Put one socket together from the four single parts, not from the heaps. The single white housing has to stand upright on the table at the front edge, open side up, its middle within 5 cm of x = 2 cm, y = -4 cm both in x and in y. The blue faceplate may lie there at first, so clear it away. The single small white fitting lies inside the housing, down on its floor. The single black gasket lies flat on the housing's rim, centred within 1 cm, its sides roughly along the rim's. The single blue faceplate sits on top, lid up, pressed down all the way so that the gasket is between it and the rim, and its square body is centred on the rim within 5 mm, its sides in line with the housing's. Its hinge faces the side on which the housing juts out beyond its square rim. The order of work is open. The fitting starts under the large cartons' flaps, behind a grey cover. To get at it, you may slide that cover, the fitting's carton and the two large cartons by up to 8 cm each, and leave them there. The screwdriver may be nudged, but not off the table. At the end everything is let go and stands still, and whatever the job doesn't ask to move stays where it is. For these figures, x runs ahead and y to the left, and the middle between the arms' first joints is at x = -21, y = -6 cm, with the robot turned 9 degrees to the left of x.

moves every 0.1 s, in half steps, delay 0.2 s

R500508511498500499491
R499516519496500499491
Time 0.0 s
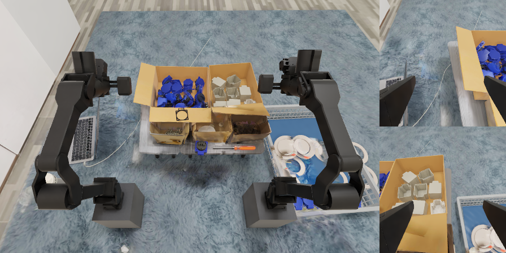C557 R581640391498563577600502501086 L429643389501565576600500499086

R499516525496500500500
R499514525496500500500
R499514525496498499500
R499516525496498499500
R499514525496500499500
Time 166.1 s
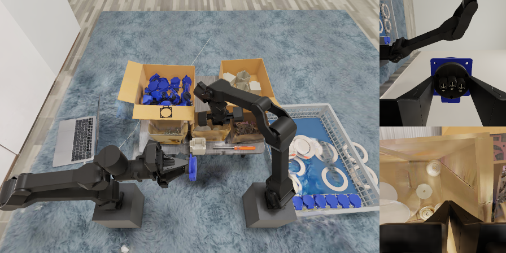C557 R538695378526596510596474497000 L501634303600491503491400500038

R501504498
hold
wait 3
R500504500499500497500
R500510500
R500510500
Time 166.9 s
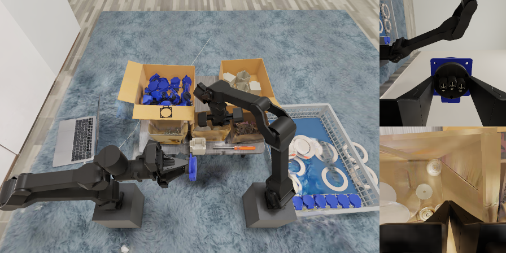C557 R538697378527596509596474497000 L501634303600491503491400500038

R501508503499500497500
R499506502
R499506502
R499506502500500496500
R502508501500500494500
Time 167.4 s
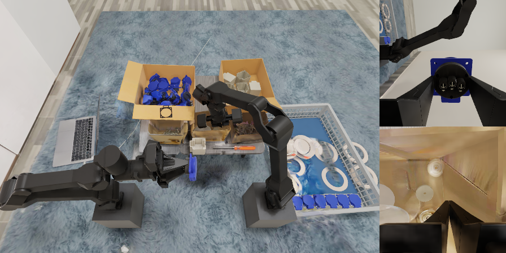C557 R538699378528596508596472497000 L501634303600491503491400500038

R501508503500500494500
R499506502
R499506502500500494500
R499506502499500491500
R499508502500500489500
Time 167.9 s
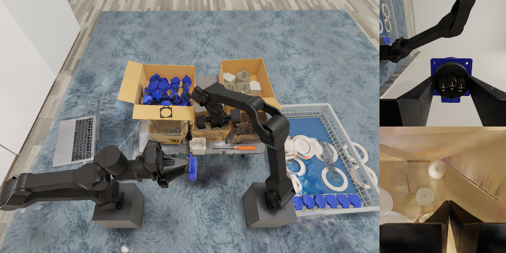C557 R537701379533594509594467498000 L501634303600491503491400500038

R499506504502502490500
R500504504501500492500
R499504502500500494506
R497506503500500494506
R495508502501500492506
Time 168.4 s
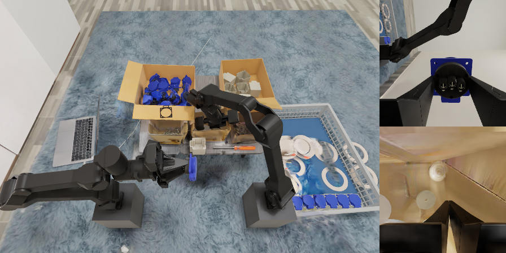C557 R537702379539592509592461497000 L501634303600491503491400500038

R497506503503500492506
R499504504501500496506
R495504502502498501521
R493504502501498503520
R493506502502500505508
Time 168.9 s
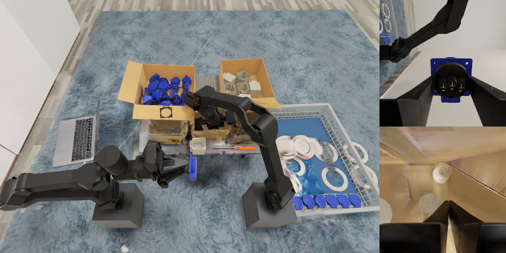C557 R537704380543590510590457497018 L501634303600491503491400500038

R493504502
hold
hold
hold
hold
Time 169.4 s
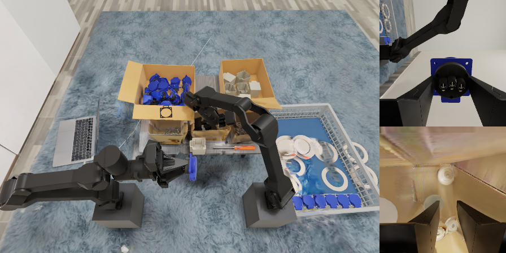C557 R535705380541591511591459497021 L501634303600491503491400500038

hold
hold
hold
R498500499
hold
R498502499
R496502500
hold
R500502500
R501504498
R500504500
R501506498
R500500500
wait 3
R501502503
R503502503
R505502504
R507502505
R507502505501500498495
R509502505501500496495
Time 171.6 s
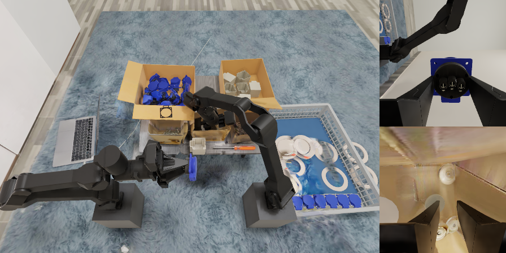C557 R535705380541591511591459497021 L501634303600491503491400500038

R509502505500500496494
R507502505
R507502505
R507504505501500496500
R506502502
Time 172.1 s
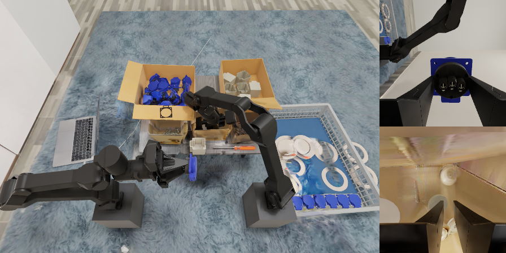C557 R537705381543590511590457497011 L501634303600491503491400500038

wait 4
R502498501
R500494500499500502500
R500494500
R499492502501500503500
R496494505502500507510
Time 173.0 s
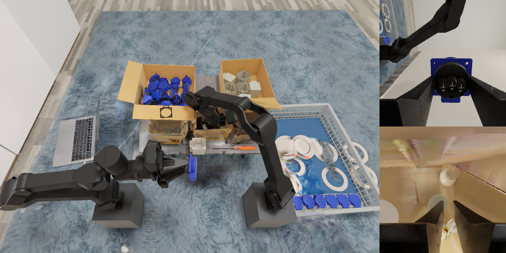C557 R537705382543589511590457497011 L501634303600491503491400500038

R494494504502500507510
R497496503499500504505
hold
hold
hold
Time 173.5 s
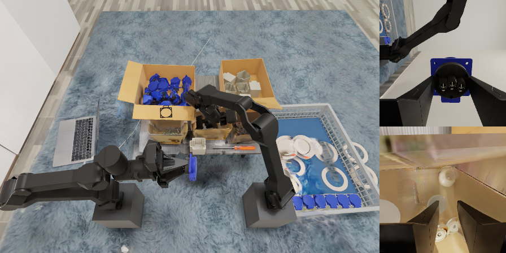C557 R536704383540591511592460497022 L501634303600491503491400500038

hold
R497498501
R498502499
hold
R498502499
R500504500
R500504500
R500506500
R500506500
R500506500
R500500500
R500500500
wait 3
R502502501
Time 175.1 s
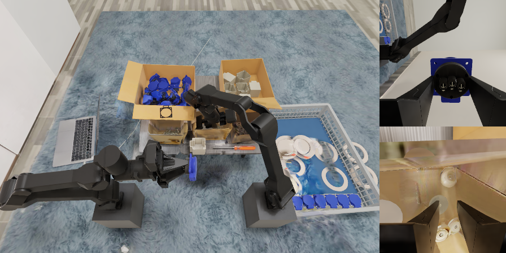C557 R536705383540591511591460497022 L501634303600491503491400500038

R506502500
R506502500
R506502500
R508502503500500500495
R508504503501500498495
R500500500500500500500
R500500500
